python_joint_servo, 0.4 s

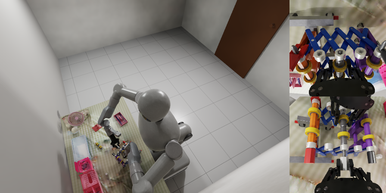R joints 59 56 -100 -83 19 -31 43, 324 -140 148, -14 74 -65, 86 42 29, 18. L joints -79 16 118 -107 67 -39 -42, 274 -33 146, 13 -23 -97, 89 45 1, 29. Camera 327 463 1615, -26 -56 -79, -90 43 0
right.servo_j([1.038, 0.981, -1.754, -1.455, 0.330, -0.544, 0.747])
right.gripper.move(0.018)
left.servo_j([-1.377, 0.287, 2.052, -1.875, 1.168, -0.672, -0.725])
left.gripper.move(0.029)

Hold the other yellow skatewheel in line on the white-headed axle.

right.servo_j([1.031, 0.979, -1.756, -1.493, 0.319, -0.511, 0.726])
right.gripper.move(0.005)
left.servo_j([-1.377, 0.287, 2.052, -1.875, 1.167, -0.673, -0.725])
left.gripper.move(0.000)
